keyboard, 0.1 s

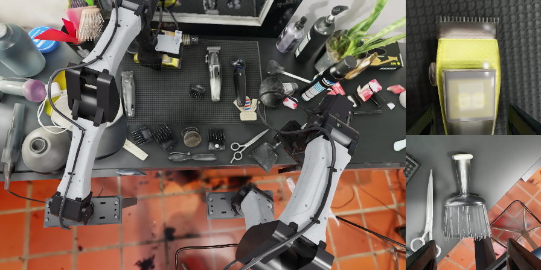R 317 683 131, 10 99 9, 69 -1 -72, 59. L -59 794 435, 30 95 -5, -8 -3 -100, 60. Camera 814, 11 97 22, 99 -11 0

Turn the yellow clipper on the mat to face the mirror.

L> f2 s1 x4
